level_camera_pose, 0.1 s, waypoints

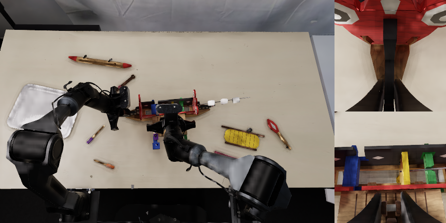R 23 841 283, -6 76 64, 100 0 9, 20. L -139 879 316, 50 87 4, 10 -1 -100, 9. Camera 933, 2 94 34, 100 -2 0
R506710321494576564600500509020 L465720329550587504510499400009

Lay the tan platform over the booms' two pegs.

R506710321494577564600500509000 L465720329550587505509500400000
